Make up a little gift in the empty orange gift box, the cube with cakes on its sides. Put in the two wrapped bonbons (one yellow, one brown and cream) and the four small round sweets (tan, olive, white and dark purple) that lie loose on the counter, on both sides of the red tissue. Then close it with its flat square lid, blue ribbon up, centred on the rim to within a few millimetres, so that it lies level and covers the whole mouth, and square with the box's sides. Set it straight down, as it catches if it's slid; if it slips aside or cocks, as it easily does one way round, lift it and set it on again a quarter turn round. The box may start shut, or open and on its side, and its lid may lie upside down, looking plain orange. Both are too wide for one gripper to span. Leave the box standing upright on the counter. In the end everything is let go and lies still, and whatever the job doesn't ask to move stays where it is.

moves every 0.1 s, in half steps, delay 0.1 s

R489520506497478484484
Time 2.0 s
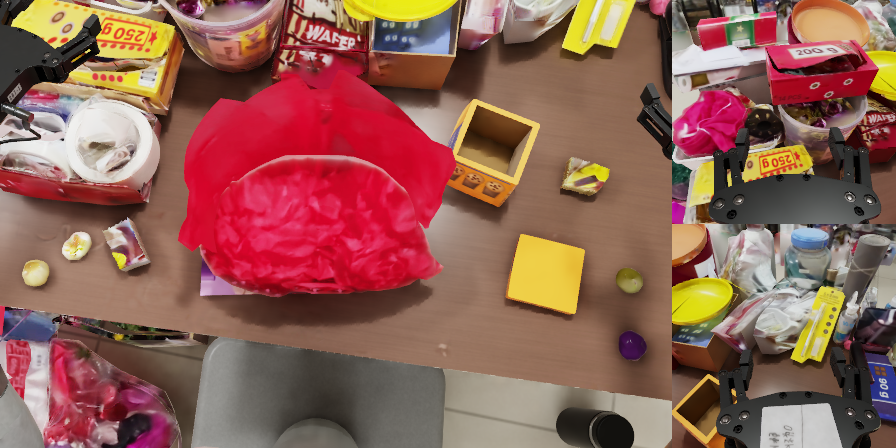C577 R592648320483527595598498519070e578673199 L436648338538526589592499461070e427675216

R478540514495456470485
R480554516490450465490
R480554516490450465500
R480552516491450463500
R484554513493450463500
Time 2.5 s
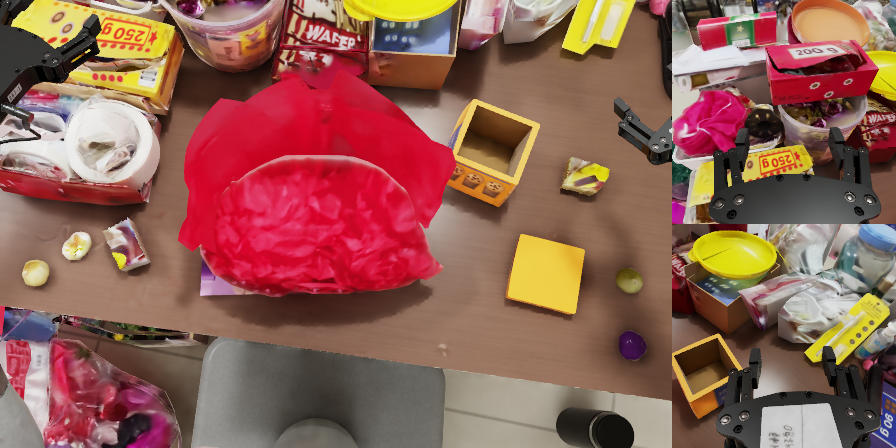C577 R585659324453542578576473559056e596664201 L436648338538526589592499461070e427675216

R485552509496450464500
R489554506496450466500e574428539
R490554500498450466500e568424540
R497560494498450464500
R496560489498448466500
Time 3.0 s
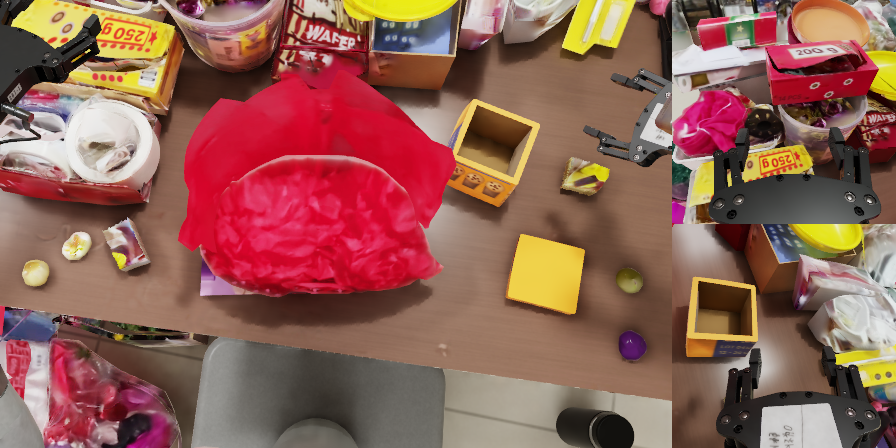C577 R580674323438561550528457586056e612650212 L436648338538526589592499461070e427675216

R496554489500448467500e520460553
R499550482503448469500e519460547
R504552475502448467500
R504552469501448469500
R504548465501446469500e523442535
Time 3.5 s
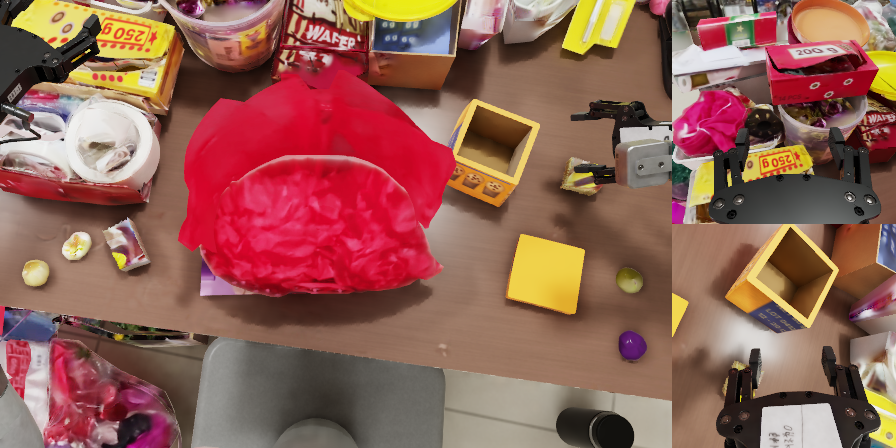C577 R579688317440577521471455585056e616640224 L436648338538526589592499461070e427675216

R509540460498446468500
R509534458498446468500
R507526458496448468500
R504522457494448469500
R501510461494446467500
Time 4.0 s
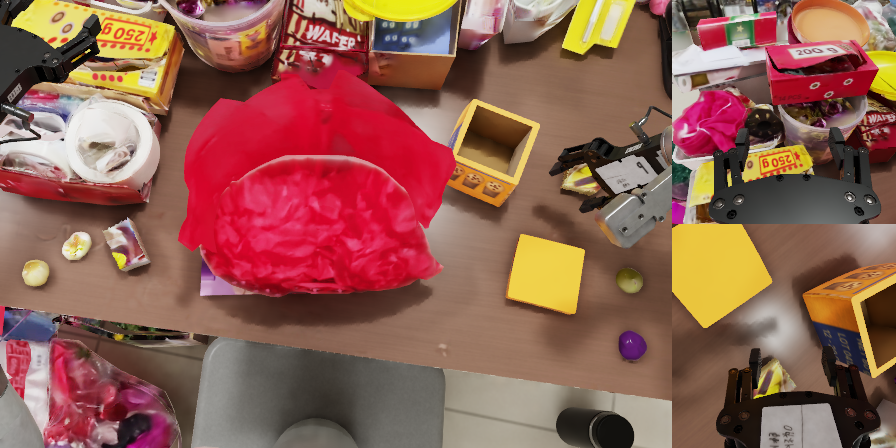C577 R580697305461592493424472559056e618626233 L436648338538526589592499461070e427675216

R498504464492446465500
R494496467492446465500
R494494469491448463500
R497494482496470478500
R500496498499490494500
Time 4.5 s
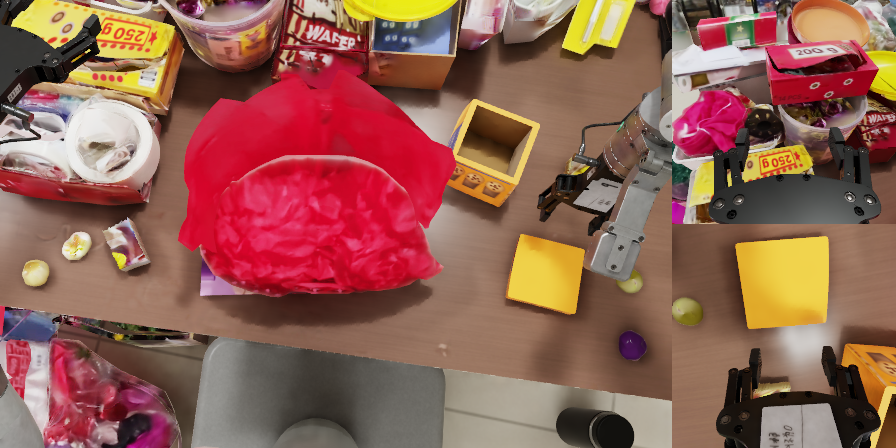C577 R578698297494597477403499523056e616612244 L436648338538526589592499461070e427675216

R504500501
hold
hold
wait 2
R501530506
R502560512
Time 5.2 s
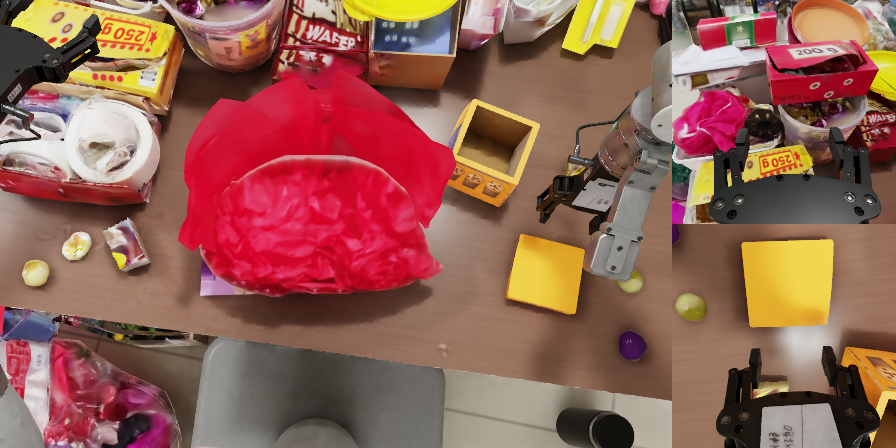C577 R579700298494597477403499523056e615611246 L436648338538526589592499461070e427675216

R500564502
R498552498e487504517
R498536498e489490516
R506524499
R501516492
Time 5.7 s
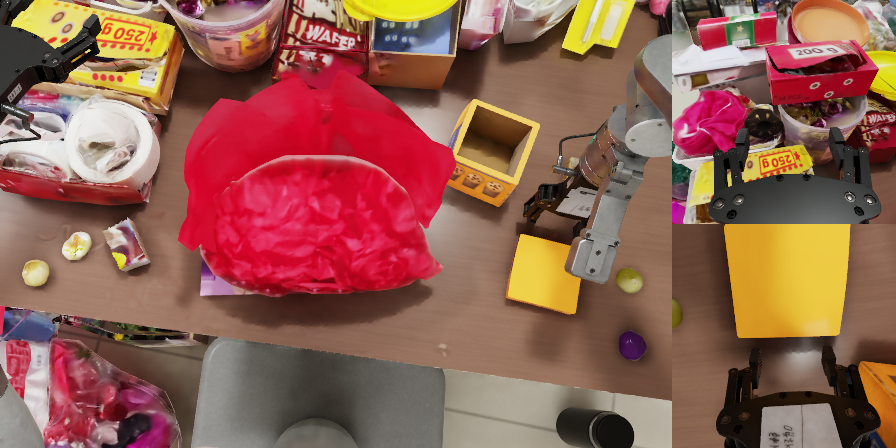C577 R579712298494597477403499523056e613613249 L436648338538526589592499461070e427675216

R496512480
R495508472500504500500e508482490
R499504470500510500500e512476488
R502498465500512498500
R497498460500516500500
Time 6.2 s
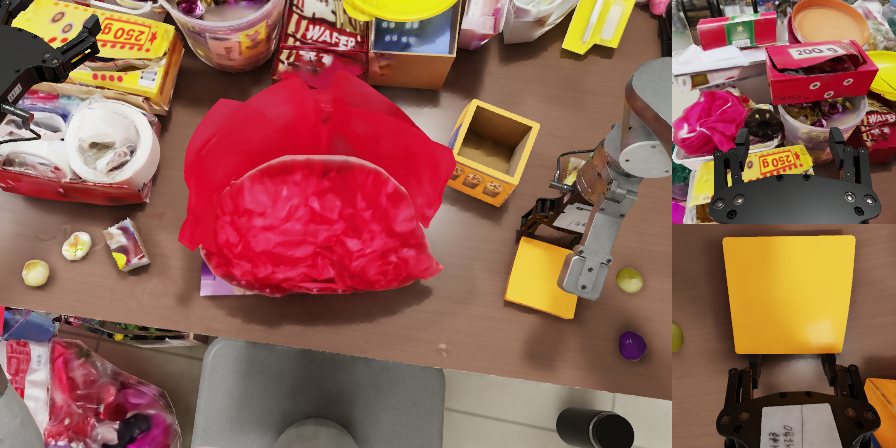C577 R578713292493597477404500529056e615611246 L436648338538526589592499461070e426674215

R494500454500518500500
R493500450500518500500
R489500449498518500500 L494514465501522514485
R488498447498520500500 L489526429499546529485
R487500450500520502500 L471540418496550535490
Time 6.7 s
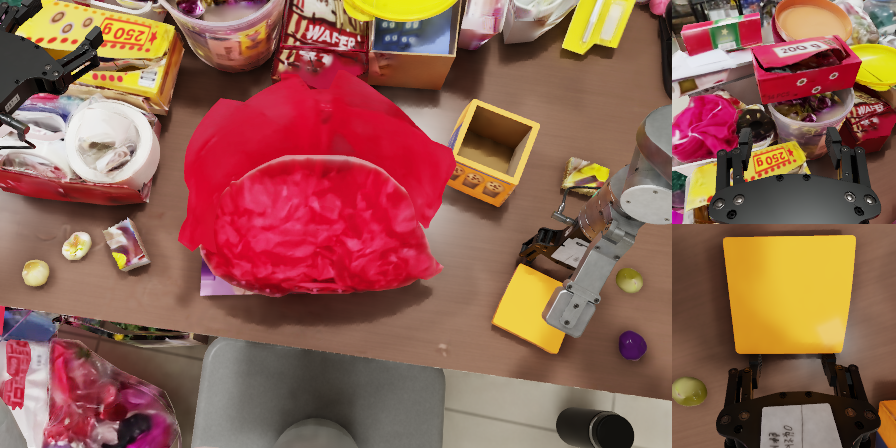C577 R576713281490597479411500546056e620610237 L437649330551529581583508445057e419670212

R485500450500520502500 L473540418498550535500
R483500452498518500500e513488471 L476540421498550535500e398424455
R482500455498516500500e510488476 L480538422498550535500e402416465
R486500466500512500500 L482542424497550537500
R486500470500512502500 L487538429496550535500
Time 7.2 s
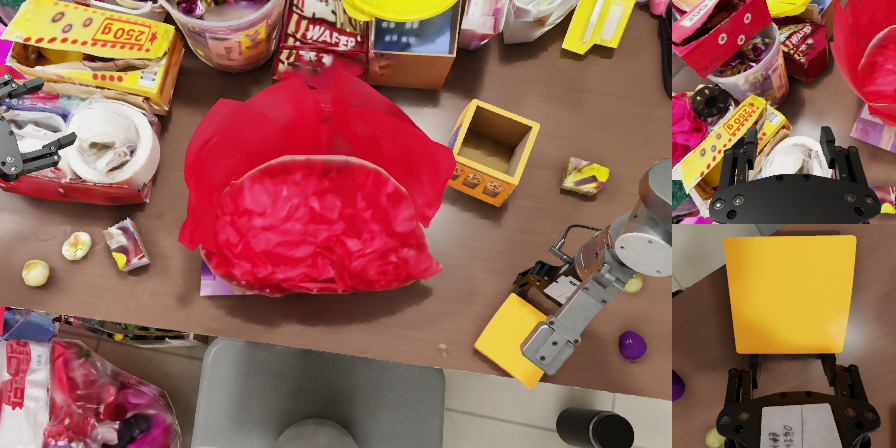C577 R572713270486597481420500559056e623608230 L433658309571549551542529414056e394652203

R496494491500506500480 L493536438498552533500e416390497
R505490507500500500480 L495540440498554535500e418374507
R504450532509492496487 L498548445496552535500
R503410548519488491500 L504546453496552535500
R485396564523486490500 L507550460498554533500e460402558
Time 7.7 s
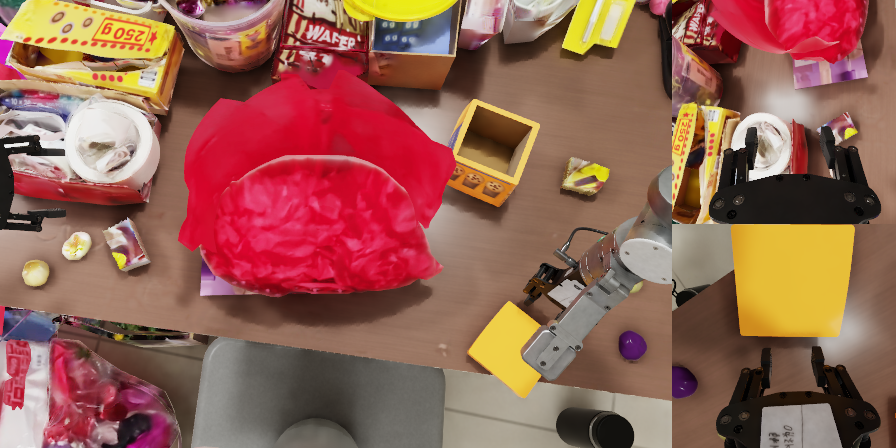C577 R573704273490598486418500558036e624606229 L433668295569571516488534407056e378628208

R474402572523486490500 L508554468497556531500
R465420586523484490500 L509560474497556531500
R460434595523484490500 L509562480499556531500
R471462607522484488500e463464574 L509566484497558531500
R483484617522484488500e457468575 L506572487497558531500
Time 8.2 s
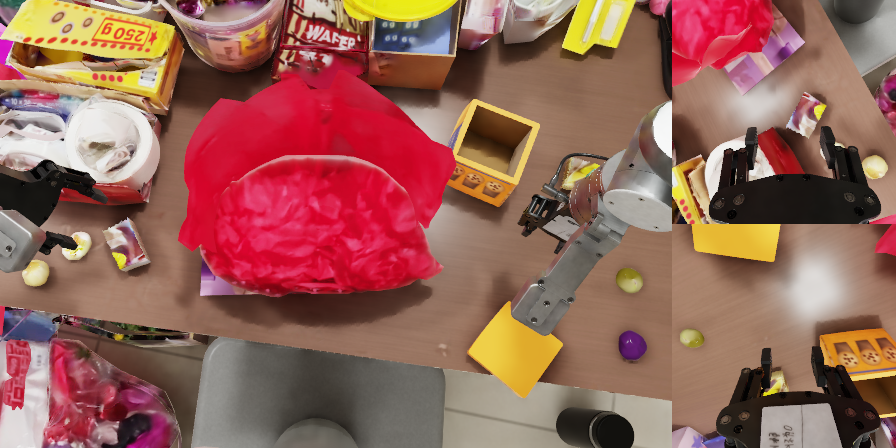C577 R566687292499600502412499548036e621600236 L436680290551585489440527424056e374605227

R497500618520484486500 L504576487496558531500
R499508618518486489500 L506578487495558529500
R498508565509492494500 L504546491497534517500
R499504516 L503514493497510505500e507510515
Le493512495
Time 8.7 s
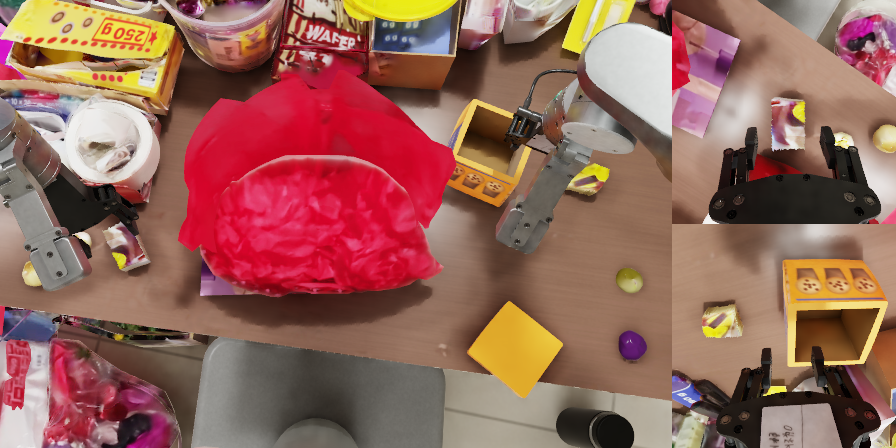C577 R565686316507598516407500537036e612597250 L438695288524593472411509455056e385588255

hold
hold
hold
R499524508 L498526502
R501548516 L499552504
R501554508498502500495 L502558498
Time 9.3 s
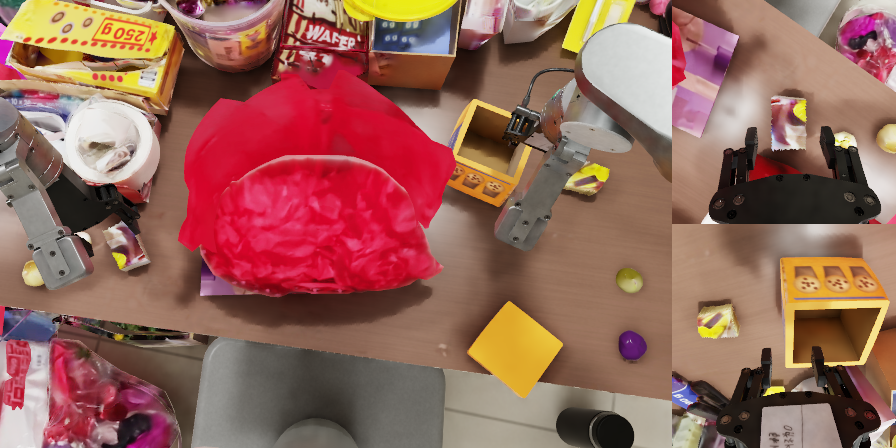C577 R565689318506598517407499537036e611598250 L438698289525593473411510455056e385591255

R502548502498502498495 L505554493e502538512
R502536500500500498490 L505540493500500502495e497536505
R502526498500500500490 L503528495500498500495
R502514498498500500490e495492505 L504514499500500498490
R502506500498500500490e495488505 L500506500500500500490
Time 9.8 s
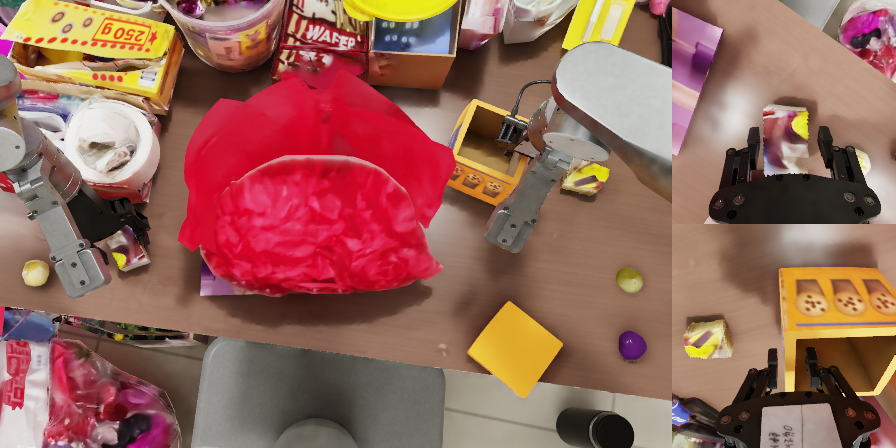C577 R565699318506599516407500538022e609601253 L438709288524593472411510455049e386597259

R502494502502500498490 L502502500500500500490
R502488502502500500491 L502500500500500500490
R500482498500500500492 L502500500500500500490
R500478500500500500494 L502500502500500500490
R496484501500500500495 L502500502500500500490
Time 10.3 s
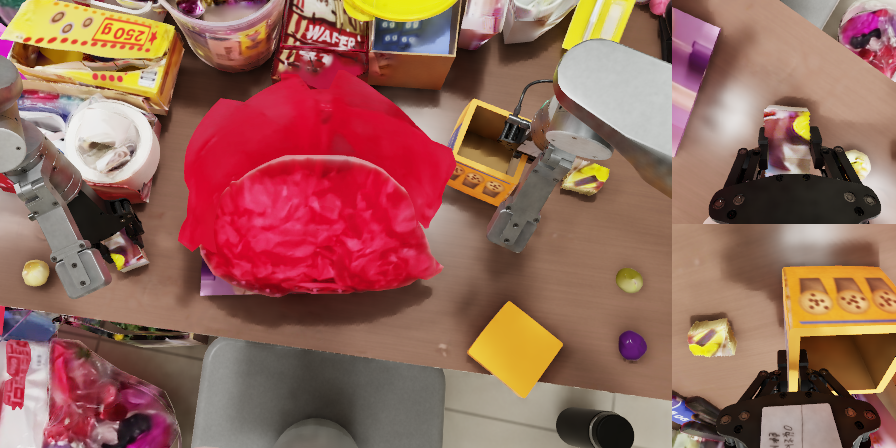C577 R565696318507598516407500538007e609599253 L438709288524593472411509455033e386597259

R498492502500500500495 L502500500500500500490
R498496500500500500495 L500500500500500500495
L500500500500500500495
L500500500500500500495
L500500500500500500505
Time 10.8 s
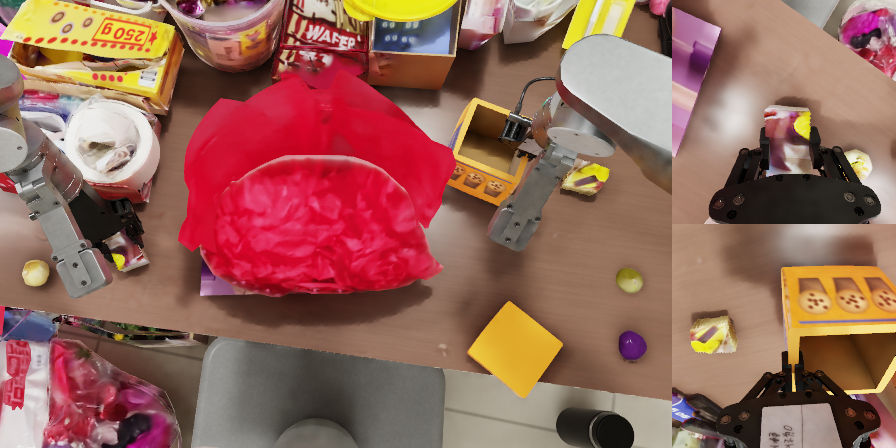C577 R565696318507598516408501538002e609599253 L438709288524593472411509455033e386597259

R498498502500500500505
hold
hold
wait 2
R505496483500512500500
R508494466500524500500
